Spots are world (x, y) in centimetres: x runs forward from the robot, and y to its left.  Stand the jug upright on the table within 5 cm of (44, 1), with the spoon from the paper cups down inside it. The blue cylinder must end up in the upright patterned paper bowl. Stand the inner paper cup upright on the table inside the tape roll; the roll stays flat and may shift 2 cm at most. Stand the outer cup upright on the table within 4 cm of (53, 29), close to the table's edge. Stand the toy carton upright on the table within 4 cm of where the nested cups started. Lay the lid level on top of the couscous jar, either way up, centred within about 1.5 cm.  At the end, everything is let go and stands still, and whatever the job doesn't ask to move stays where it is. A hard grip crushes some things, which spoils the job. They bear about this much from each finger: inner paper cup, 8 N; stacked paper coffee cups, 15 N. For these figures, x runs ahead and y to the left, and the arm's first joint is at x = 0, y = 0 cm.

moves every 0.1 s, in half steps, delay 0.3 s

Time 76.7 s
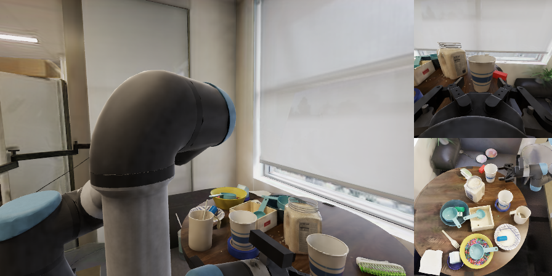C504 R558586359587521544545500411085

R500504500
R500504500
hold
hold
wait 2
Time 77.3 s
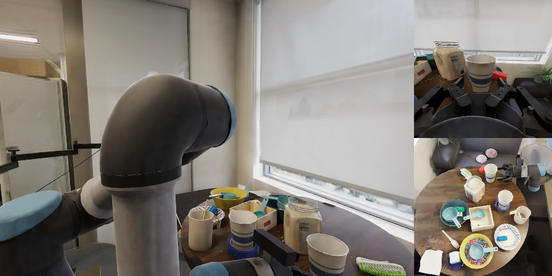C504 R560586360588521543544500410085

R511504507
R525506512
R548512525
R561514530
R558514528
R546512520
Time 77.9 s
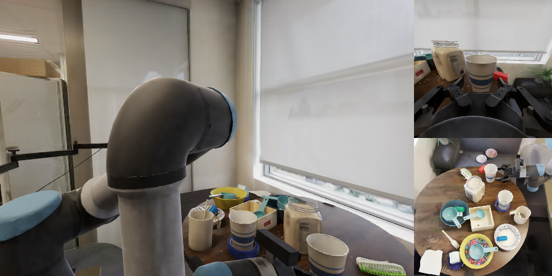C504 R562587362588521543544500410085

R523506510500500500491
R512502505500500500491
R502498500500500500492
hold
